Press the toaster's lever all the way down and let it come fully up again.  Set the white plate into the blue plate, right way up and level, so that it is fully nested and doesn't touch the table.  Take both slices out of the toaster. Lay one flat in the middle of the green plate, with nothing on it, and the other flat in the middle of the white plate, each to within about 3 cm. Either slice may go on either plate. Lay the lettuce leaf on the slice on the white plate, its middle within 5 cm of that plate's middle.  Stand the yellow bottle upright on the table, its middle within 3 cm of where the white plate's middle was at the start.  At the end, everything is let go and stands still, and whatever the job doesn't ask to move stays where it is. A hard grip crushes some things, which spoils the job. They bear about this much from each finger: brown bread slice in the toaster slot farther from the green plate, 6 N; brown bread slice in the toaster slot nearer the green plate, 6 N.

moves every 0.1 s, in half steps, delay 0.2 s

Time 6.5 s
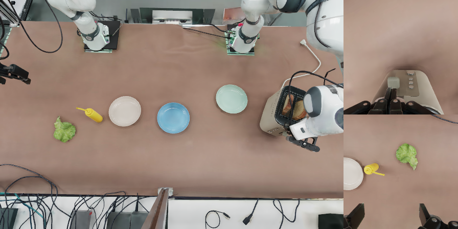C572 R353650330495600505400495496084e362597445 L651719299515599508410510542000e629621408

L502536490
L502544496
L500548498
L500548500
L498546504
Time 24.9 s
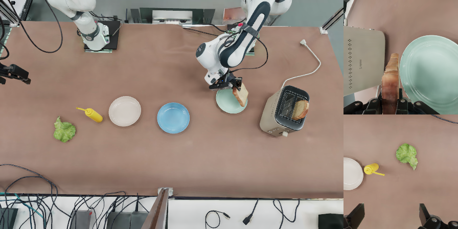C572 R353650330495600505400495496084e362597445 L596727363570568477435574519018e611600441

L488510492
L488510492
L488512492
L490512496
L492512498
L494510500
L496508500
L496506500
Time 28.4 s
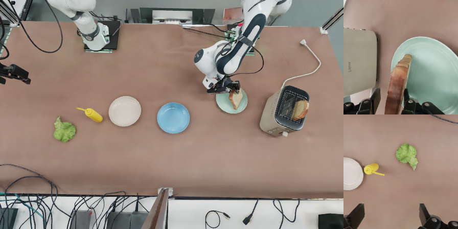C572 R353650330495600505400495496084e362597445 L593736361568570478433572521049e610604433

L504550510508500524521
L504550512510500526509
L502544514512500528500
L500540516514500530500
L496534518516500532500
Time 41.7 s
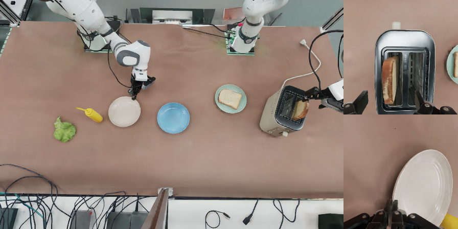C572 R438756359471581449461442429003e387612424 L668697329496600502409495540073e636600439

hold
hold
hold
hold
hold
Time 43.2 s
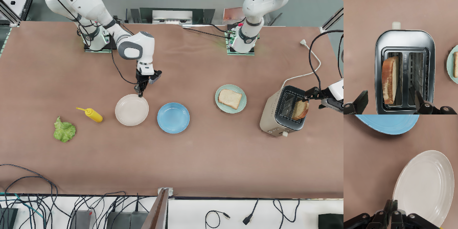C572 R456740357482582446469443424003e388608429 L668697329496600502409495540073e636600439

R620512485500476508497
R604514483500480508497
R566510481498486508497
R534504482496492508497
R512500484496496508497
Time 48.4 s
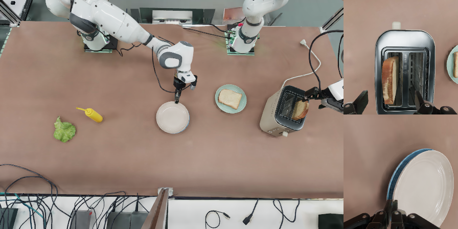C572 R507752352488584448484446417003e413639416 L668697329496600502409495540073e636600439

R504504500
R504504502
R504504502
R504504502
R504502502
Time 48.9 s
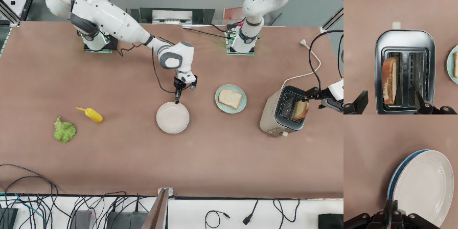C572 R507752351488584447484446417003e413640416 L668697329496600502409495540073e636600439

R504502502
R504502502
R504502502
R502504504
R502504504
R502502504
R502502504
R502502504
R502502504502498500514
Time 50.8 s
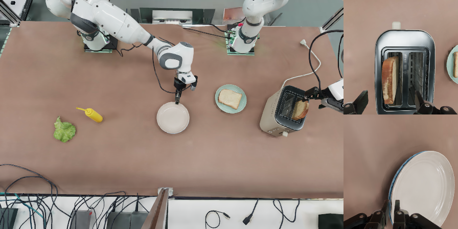C572 R508753351488585449484447417010e413640416 L668697329496600502409495540073e636600439

R500490506
R500482510
R500476514
R500468516
R500452526
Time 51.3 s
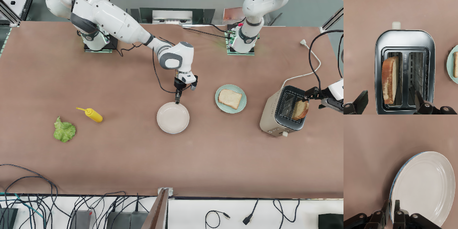C572 R508752352489585449484448416010e414639416 L668697329496600502409495540073e636600439

R498438534
R466408540502504498540
R432386541504508496540
R372382519508512492540
R322388498510514488540
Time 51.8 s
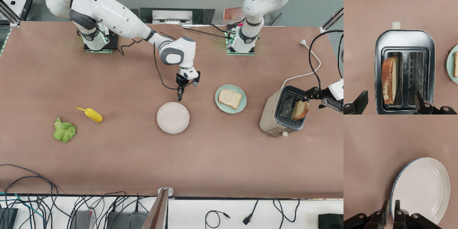C572 R511743356492586450481450416021e409633419 L668697329496600502409495540073e636600439

R290404480512514484540
R274418477512516482539
R272426483512516482528
R278428491512516484517
R286428496510516484505
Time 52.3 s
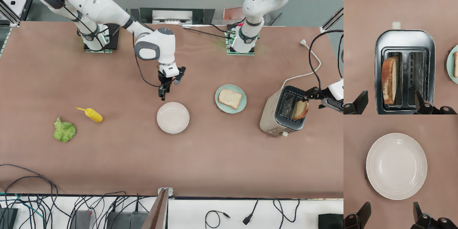C572 R483724348499591459466461414079e390613425 L668697329496600502409495540073e636600439

R290430496510516484500
R292438496508516486500
R292446496508516488500
R294460496506518488500
R298470498508518488500
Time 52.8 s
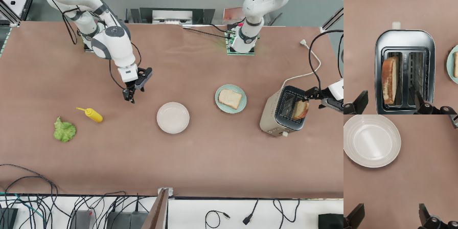C572 R448710340510594468453477415084e374599442 L668697329496600502409495540073e636600439

R300484496508518490500
R302494494508516490500
R308508498512516490500
R314520502514514488500
R324528506516514488500
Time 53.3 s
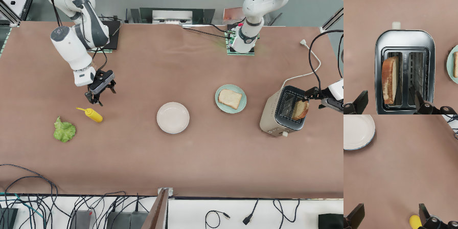C572 R413704333519594470442486420084e371594456 L668697329496600502409495540073e636600439

R334534508516512486500
R366534512516510488500
R394536513516508490500
R444532515514504494500
R482528512512500496500
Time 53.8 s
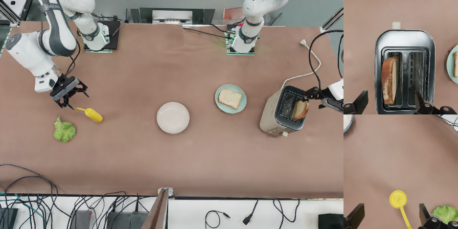C572 R380707330524593473434496425084e367594455 L668697329496600502409495540073e636600439

R506522512510498496500
R512518510508498496500
R512516512508498496500
R510516512508498496500
R510516512508496498500
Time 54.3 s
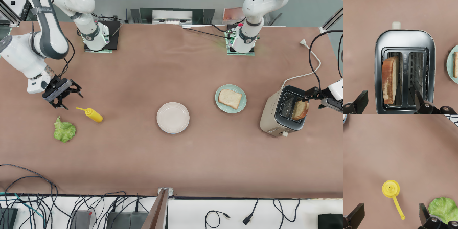C572 R378708331524593474433497426084e366594454 L668697329496600502409495540073e636600439

R510516512508496498500
R510516512508496498500
R510516512508498498500
R510516512508498498500
R510516512508498498500
R510516512508498498500
R518536504508492498500
R524556496506486498500
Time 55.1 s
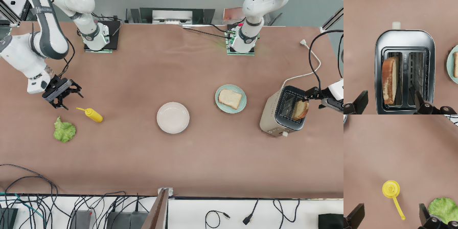C572 R378708331525594475433498426084e365594453 L668697329496600502409495540073e636600439

R528574484504480498500
R530586474504478498500
R528586466502480500500
R528584464500482500500
R522572470498488500500
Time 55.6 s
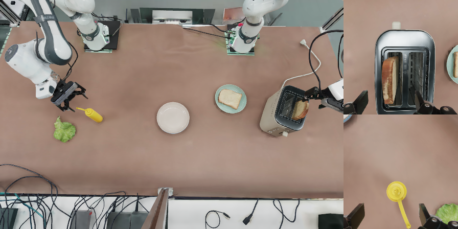C572 R382718330528594481441501419084e363596446 L668697329496600502409495540073e636600439

R516558478498492502500
R510546484498494502500
R508538488
R508536490
R508536490
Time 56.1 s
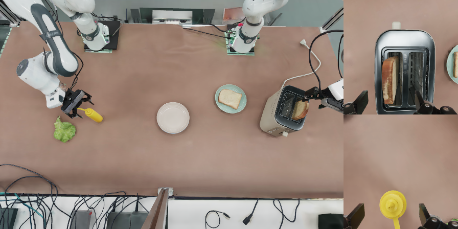C572 R385729327530594482445502417084e360600436 L668697329496600502409495540073e636600439

R506528492
R504520492
R502512494
R500508494
R500506496
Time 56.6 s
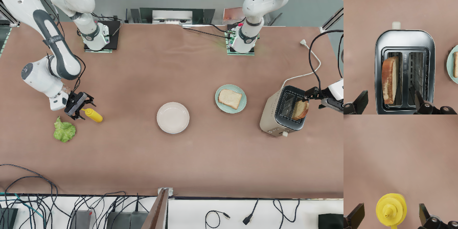C572 R386733326531594483445502416084e360602433 L668697329496600502409495540073e636600439

R500506496
R500506496
R500506496
R500506496
R500506496
R500506498
R500506500
R500504500
R498504502
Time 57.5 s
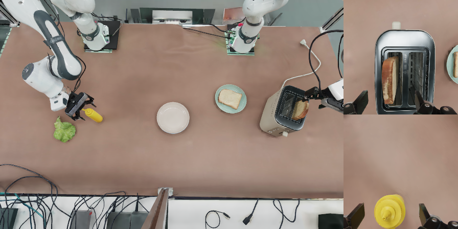C572 R386733326530594482446501416084e360602432 L668697329496600502409495540073e636600439

hold
hold
R498502502500502502460
R498500502500502502460
R498500502500502502460
R498502502502502502460
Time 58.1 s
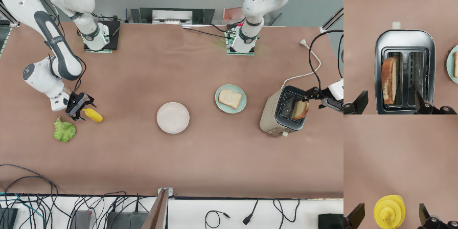C572 R386734326530594482446500416069e360602432 L668697329496600502409495540073e636600439

R500502504502502502460
R500502504502502500460
R498502504502504500460
R498502504502504500460
hold
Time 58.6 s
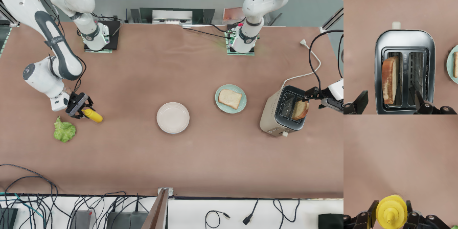C572 R386734325529594482447500415044e360602432 L668697329496600502409495540073e636600439

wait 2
R498502504
R500476504
R502450504
R532436514
R564424523
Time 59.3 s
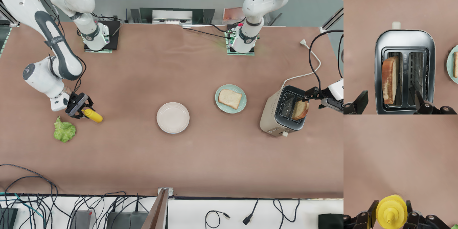C572 R386733325529594481445500416044e360602433 L668697329496600502409495540073e636600439

R600434537
R625448549
R633466556
R629480561
R623486557
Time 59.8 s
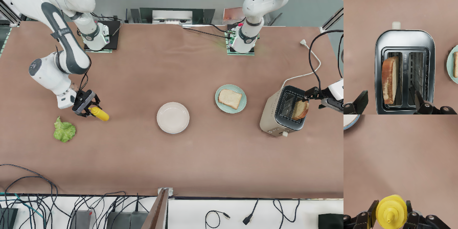C572 R405725327531593482445502416044e364600436 L668697329496600502409495540073e636600439

R619486553
R597504545
R576522537
R538534524
R512542512
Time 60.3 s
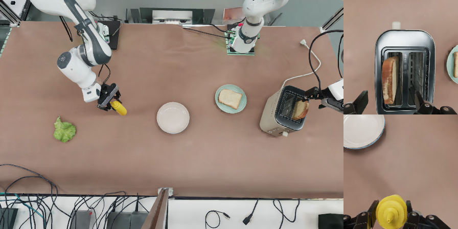C572 R429725336530594483446502416044e370600436 L668697329496600502409495540073e636600439

R496538502
R492530498
R492524498
R490518498
R490510498
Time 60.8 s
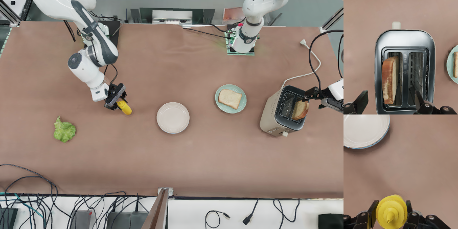C572 R431732337530594483446502416044e371602433 L668697329496600502409495540073e636600439

R490506498
R490502498
R492498498
R492498500
R492498500
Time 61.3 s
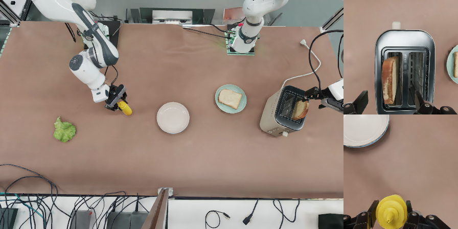C572 R431734337530594483446502416044e371603432 L668697329496600502409495540073e636600439

R492498500
R492498500
R492498500
R492498500
R492498502
R496498502
R498498504
R498498504
R498498504
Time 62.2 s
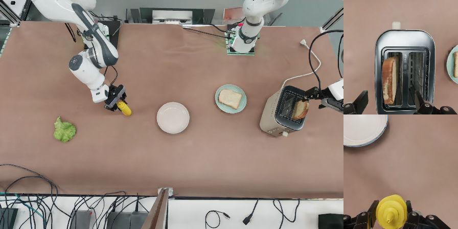C572 R431734337529594482445501416044e371603432 L668697329496600502409495540073e636600439

R498498504
R498498504
R498498504
R498498504
R498498504
R496498504500500502540
R496498504500500502540
R496498504500500500540
R496498504500500500534
R498496502500500500522
R498494500500500500511
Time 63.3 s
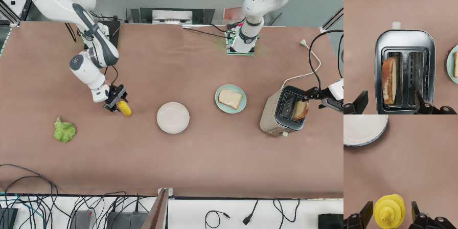C572 R431734337529594482445501416073e371603432 L668697329496600502409495540073e636600439

R498494500
R498494500
R498494500
R498494500
R498494500
R498494500
R498494500
R494464502
R492436504
R488404510
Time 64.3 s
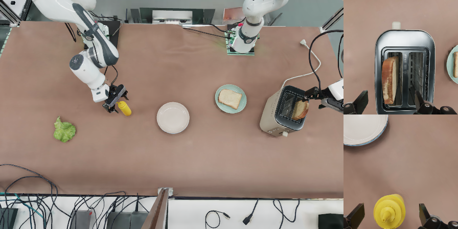C572 R430733337529594481445500416084e371602434 L668697329496600502409495540073e636600439

R484380516
R468372516502504502460
R452376515500506506460
R410424503498514516460
R370474496496522524467
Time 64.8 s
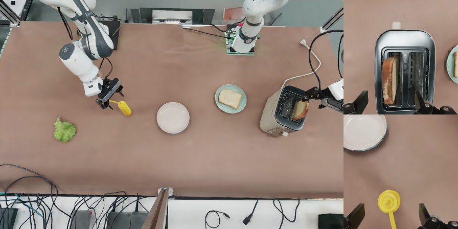C572 R426714337526594479445497417069e371597445 L668697329496600502409495540073e636600439

R338518488494528532481
R324544484494532536493
R326548478492532536500
R332544474490532536500
R338542472488530534500
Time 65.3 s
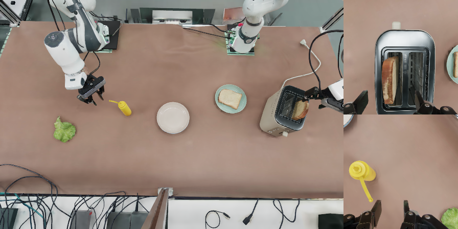C572 R397712334501596472433480428036e369594454 L668697329496600502409495540073e636600439

R342546468488530532500
R350560466488530532500
R358574464490530530500
R370590464492530530500
R374600461494530530500
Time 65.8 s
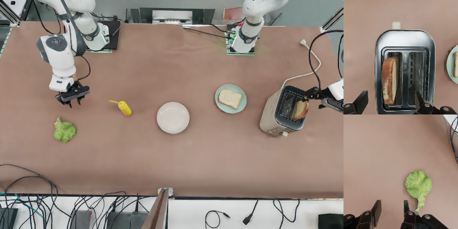C572 R365718332470589465428455446036e365595450 L668697329496600502409495540073e636600439

R383606455494530532500
R391612451494528532500
R415606453494524528500
R435598455496520524500
R464570460498514516500
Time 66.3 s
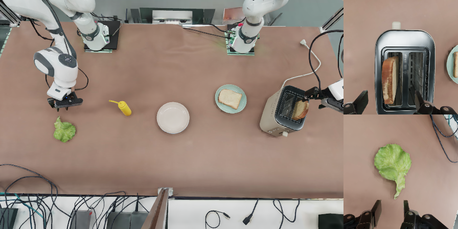C572 R342733330446578469431438463036e360600436 L668697329496600502409495540073e636600439

R484544464498508510500
R494524468
R498514474
R496512480
R498514482
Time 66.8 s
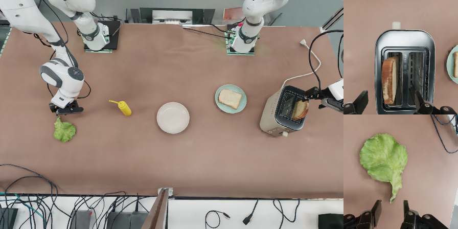C572 R337740328440575471432434469036e358606426 L668697329496600502409495540073e636600439

R498514484
R498514484
R498514484
R498514484
R498514484
R498516484
R500516486
R500514490
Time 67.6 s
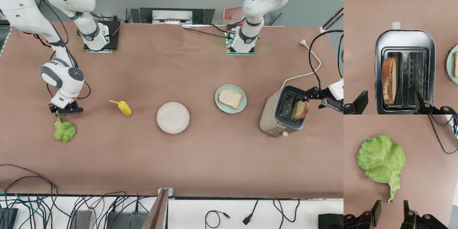C572 R337740327439574471433432469036e358606426 L668697329496600502409495540073e636600439

R498510494
R498506496
R498504498
hold
hold
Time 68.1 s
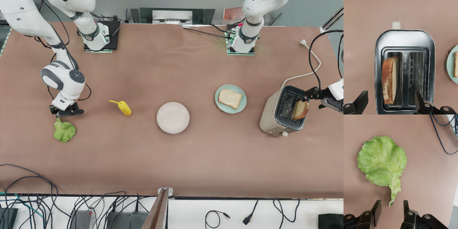C572 R337742326439574471433432468036e358607424 L668697329496600502409495540073e636600439

hold
L498522502
L498546502
L496568504
L496586504500502500500
L496580502
L496568500
L498552498
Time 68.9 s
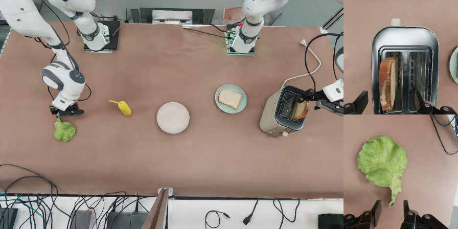C572 R337742325439574471433433468036e358607424 L668706330496600502409495541073e637601438

L498540498
L498526498
L498518498
L498512498
L498510498
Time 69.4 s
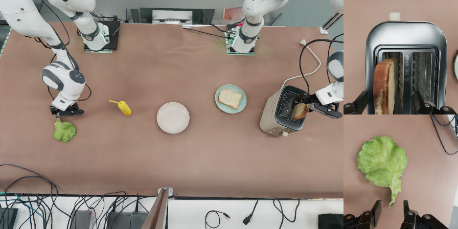C572 R337742325439574471433433468036e358608424 L668713331495600503409495541073e638602436

L498508498
L498508498
L498504498
hold
L498500498500500500460
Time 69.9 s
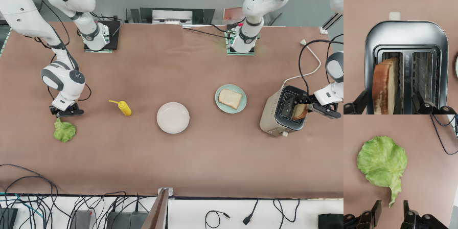C572 R337742325439574471433433468036e358608424 L668714330495600502409495541073e638602435

L498500498500500500460
L498500498500500500460
L498500498500500500460
L498500498500500500473
L498500498500500500485
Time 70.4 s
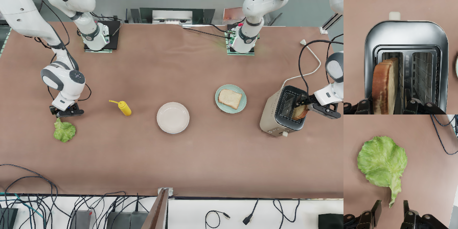C572 R337742325439574471433433468036e358608424 L668714330495600502409495541031e638602435

hold
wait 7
L502482500
L502464500
L504434500502500502500
L504406500
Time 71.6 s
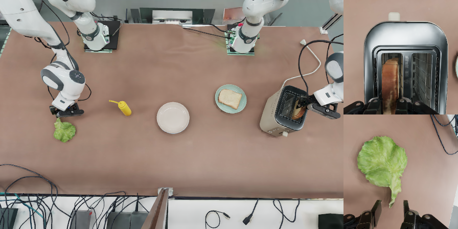C572 R337742325439574471433433468036e358608424 L667714330496600502409495541016e638602435

L504384504504500506500
L504374506502500506500
L504372510502502506500
L504376510
L502384512504502504500
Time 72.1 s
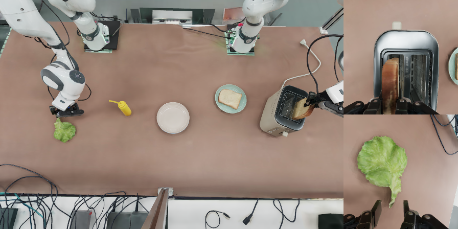C572 R337742325439574471433433468036e358608424 L669698328493600502409493540016e637601437

L502390510504502504500
L502422510
L502450510
L502474512
L500486512
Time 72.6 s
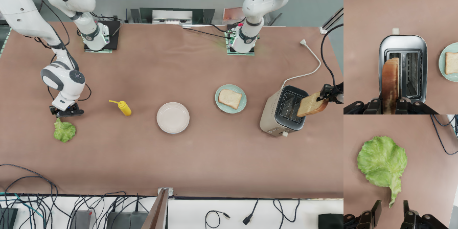C572 R337742325439574471433433468036e358608424 L669682328492600503409492541016e637600439

L500486512
L502486510
L502486508
L502488508
L502488508
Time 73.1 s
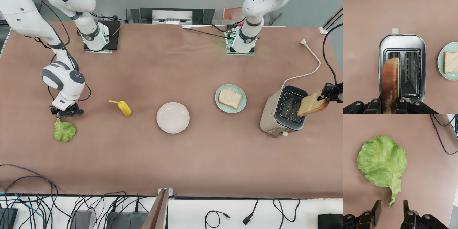C572 R337742325439574471433433468036e358608424 L669682328492600504409491541016e637600439

L502488506
L502490506
L502492506
L502492506
L502492506
L502492506
L502492506
L502492506
L500494504
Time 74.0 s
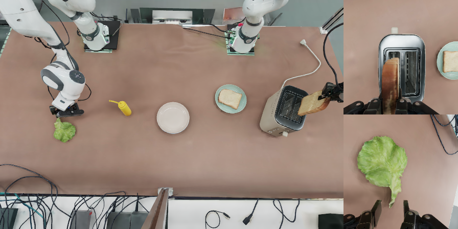C572 R337742325439574471433433468036e358608424 L669681329491600504409490541016e637600439

L498496504
L496498502
L496498502
L496498502
L496498502
L496498502
L496498502
L498498502
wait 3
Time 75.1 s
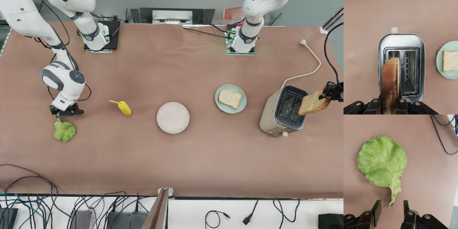C572 R337742325439574471433433468036e358608424 L669680329491600504409490541016e637600439

hold
L478492504500494506500
L454482505500488512500
L412488507502478522500
L380496507502470528500
L358510510504464532500
L348522514504460534500
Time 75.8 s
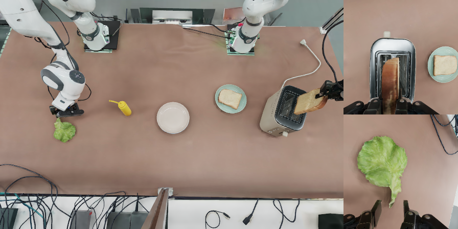C572 R337742325439574471433433468036e358608424 L659677329480598503408480535016e636599441

L346526520506460534500
L348528518504458534500
L352532516502460530500
L354536514502460528500
L358542514502464522500
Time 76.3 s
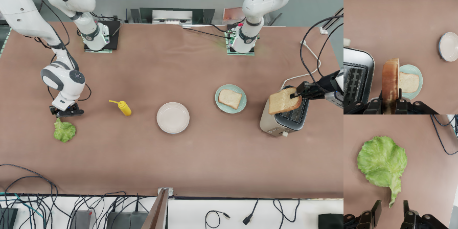C572 R337742325439574471433433468036e358607424 L629680330455590500411456515016e632598445

L362546514502468518500
L370550512502474514500
L374554507502478510500
L380558505502480508500
L384560503502482506500
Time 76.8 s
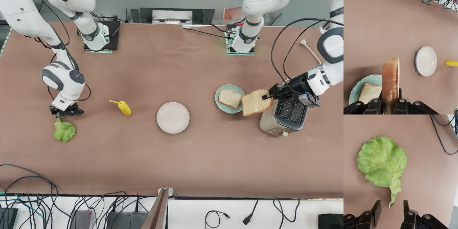C572 R337742325439574471433433468036e358607424 L601686331443582494418443501016e627596449

L384560501502482504500
L386560499502484504500
L384562495502484504500
L384566491502484504500
L382570487502484504500
